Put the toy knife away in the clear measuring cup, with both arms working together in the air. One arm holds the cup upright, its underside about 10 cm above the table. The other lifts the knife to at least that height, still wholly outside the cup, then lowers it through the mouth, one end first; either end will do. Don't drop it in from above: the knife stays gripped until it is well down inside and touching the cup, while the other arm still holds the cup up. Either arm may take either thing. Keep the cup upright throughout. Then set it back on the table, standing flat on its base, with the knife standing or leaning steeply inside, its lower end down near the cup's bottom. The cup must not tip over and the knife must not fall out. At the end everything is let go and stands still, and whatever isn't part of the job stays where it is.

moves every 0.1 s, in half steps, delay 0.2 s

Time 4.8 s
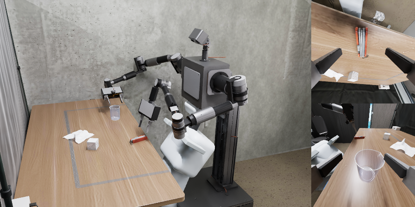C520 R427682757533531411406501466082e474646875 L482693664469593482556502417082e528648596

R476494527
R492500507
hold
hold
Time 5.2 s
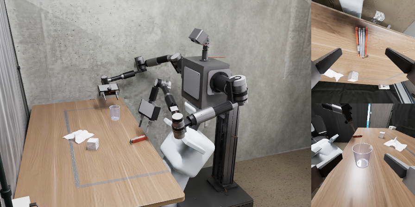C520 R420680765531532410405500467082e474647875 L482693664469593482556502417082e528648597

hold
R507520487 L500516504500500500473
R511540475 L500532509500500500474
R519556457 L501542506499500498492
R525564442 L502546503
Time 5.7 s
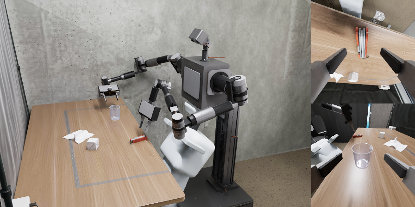C520 R421684763531531410405500468082e474649874 L481696664469593482555502417058e529649597

R527552441 L501540502
R523538446e500538475 L500534500
R518526458e500532479 L502528499
R514518467 L503524501
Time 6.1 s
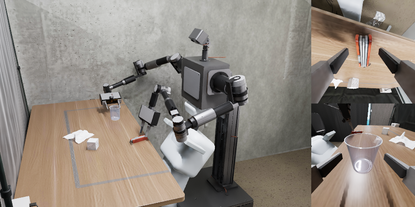C520 R426695751531532410406500467082e473655870 L481705665469593482555502417056e530653597

R511510475 L500518500
R510508481 L500514500
R504504491 L500508500
hold
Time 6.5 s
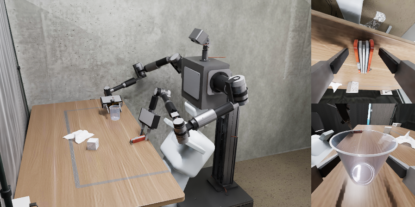C520 R428697745531531410405500467082e473659867 L482709665470593481555501417056e531655597

hold
hold
R500500500500500500476 L500500500500500500465
R500500500500500500476 L500500500500500500465
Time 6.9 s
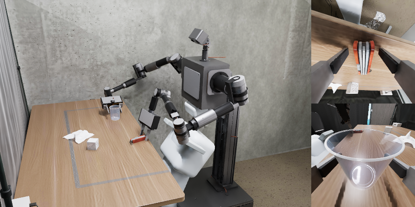C520 R428698744531531410406500467082e473659867 L482709665470593481555501417056e531655597

R500500500500500500490 L502500499500500500489
R500500500500500500490 L500500500500500500492
R500500500500500500490 L500500500500500500492
L501500502500500500492
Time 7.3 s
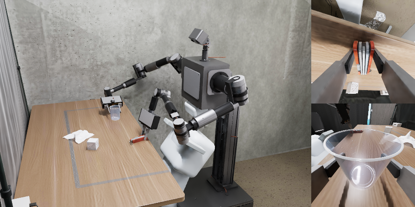C520 R428698744531531410406500467069e473659867 L481709665469593481555501417030e531655597

R501482497 L500472500504496500490
R503464496 L499444503510492497490
R506450490 L492414511526482490490
R510438481 L489394518541472486490
R516440468 L481382524545468486490
R521446460 L476380532546468483490
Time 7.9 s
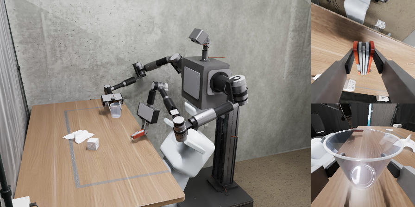C520 R431689741532531410406501467069e472656867 L481693667478598495567511426030e530651596

R525452454 L471382539546468483490
R527458450 L467386544544468484490
R530464447 L464392550544468484490
R533470445 L460394555546468483490
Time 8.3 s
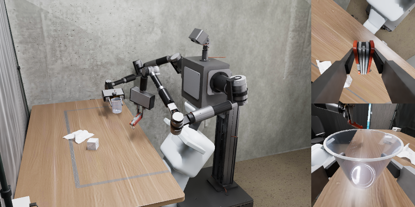C520 R436677731531531410405501468069e470653866 L475665676489595528586523455030e527645598

R534474442 L454400560546468483490
R532476443 L452406566546468483490
R526482453 L449416572545468482490
R522486462 L445422577543468483490
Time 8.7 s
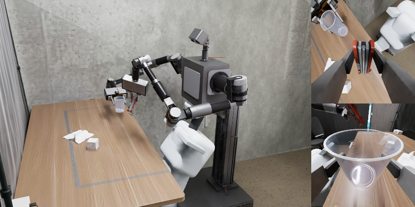C520 R442672720531531410405500468069e467652862 L466646688490583554596523483030e524641603

R512494480 L440432582544468484490e491498528
R504498495 L437442588546470483490e492506527
L440464582540472485490
L446482576536476487490
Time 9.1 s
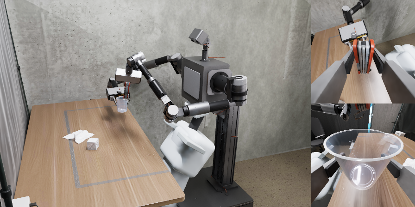C520 R445670715532531410406500467069e466652859 L452630707483561577598511514030e522642610

L460496559522486490490
L472506543509494495490e494488517
L485502522e497484502
L497502502
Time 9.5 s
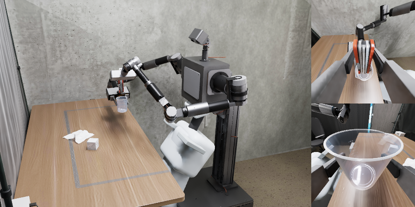C520 R445670715532531410406500467069e466652859 L443628720477548585596500526030e521645616

hold
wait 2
L501528497
L502558495
L502586495
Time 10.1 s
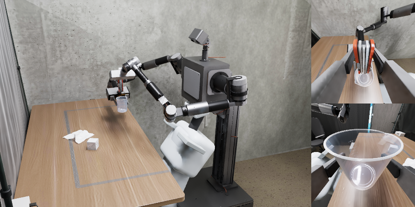C520 R445670715532531410406500467069e466652859 L443630721477547585596500527030e522646615

L502606495e522554478
L501594497e521542479
L500576496
L502554499
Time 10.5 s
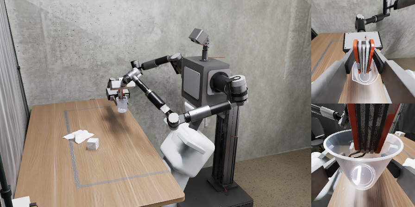C520 R445670715532531410406500467069e466652859 L442650720477548585596500527030e525655613

L503538501
L500528500
L500520500e501498490
L500510500e500494491
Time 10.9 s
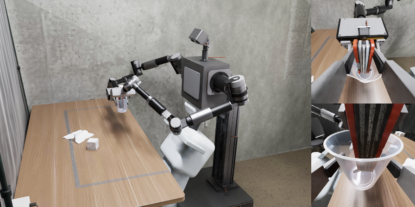C520 R445671715532531410406500467069e466652859 L443658720477548585596499527030e528660612

L501504497
hold
hold
L500500500500500500522
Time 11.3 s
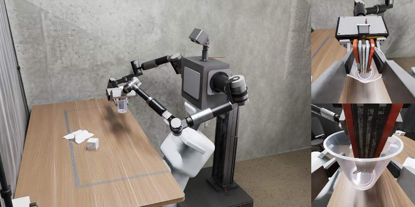C520 R445671715531532411406500467069e466652859 L443659720477547585596500527030e528660611

L500500500500500500522
L501500502500500500506
hold
hold
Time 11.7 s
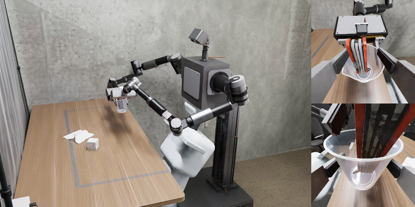C520 R444671715531531410405501468069e466652859 L443659720477548585596500526051e528660611

hold
R496516509 L505484484
R493530520 L509470467
R488548527 L513452449
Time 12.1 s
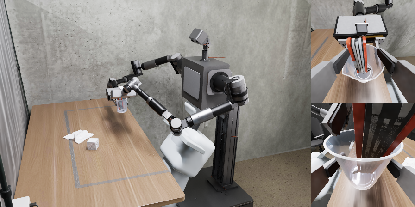C520 R445671715531531410406499467069e466653859 L444659719477548585597500526051e528660609

R486562533 L514440435
R489570529 L515438429
R489574525 L517440428
R494564517 L513452442
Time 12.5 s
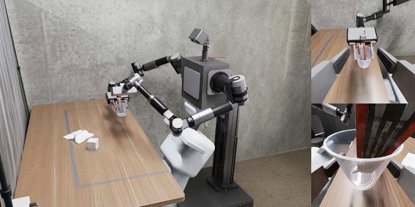C520 R443683721532531410406499466069e469657861 L447648706477548585596500526051e529656602

R496552509 L510462456
R498540505 L505480476
R499530503 L500494496
R498522501
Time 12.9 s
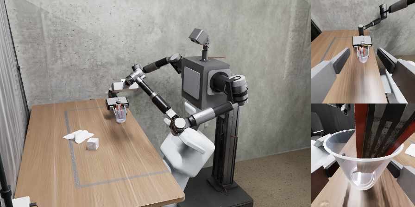C520 R441695725531532410406499467069e471661862 L448639696476548585596500527051e531653595

R500518500
R500508500
hold
hold
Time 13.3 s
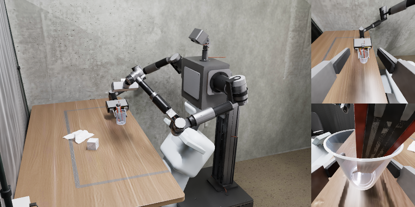C520 R441698725531531410406499467069e472663861 L448639696476548585596500527051e531653595

hold
R500502500500500500514
R500500500499500498514
hold
hold
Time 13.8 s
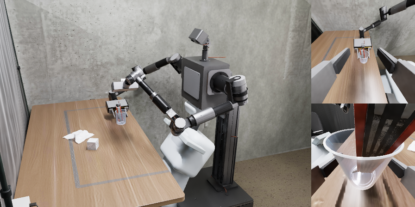C520 R441698725531531410406500467082e472663861 L449639696476548585596500527051e531653595

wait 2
R490490524
R483482548
R474468568
R467456580
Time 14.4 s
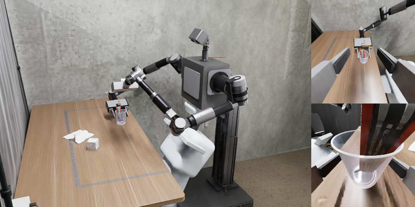C520 R440696729532530410406501466082e473661864 L449639696476548585596500527051e531653595

R472454568
R479460553
R488478527
R495494507
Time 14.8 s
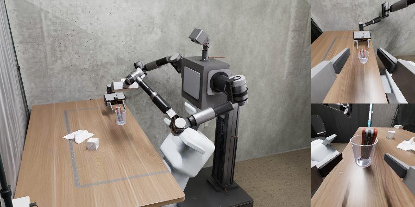C520 R435688743532531410406501466082e474656871 L449639696476548585596500527051e531653595

hold
hold
hold
hold
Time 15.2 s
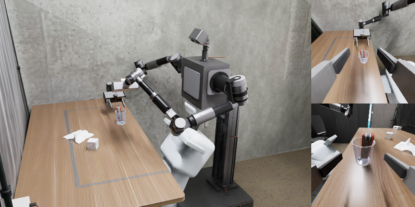C520 R434687745532531410406500467082e475654872 L449639696476548585596500527051e531653595

hold
hold
hold
hold
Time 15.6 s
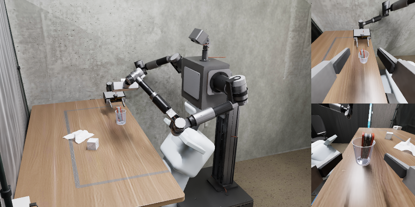C520 R434687745532531410406500467082e475654872 L449639696476548585596500527051e531653595

hold
hold
hold
hold
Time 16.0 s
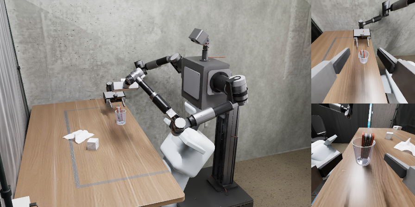C520 R434687745532531410406500467082e475654872 L449639696476548585596500527051e531653595

hold
hold
hold
hold
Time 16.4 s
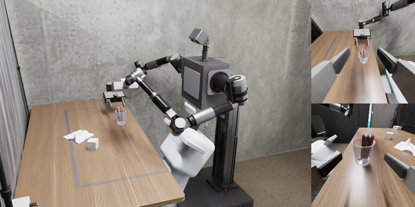C520 R434687745532531410406500467082e475654872 L449639696476548585596500527051e531653595

done
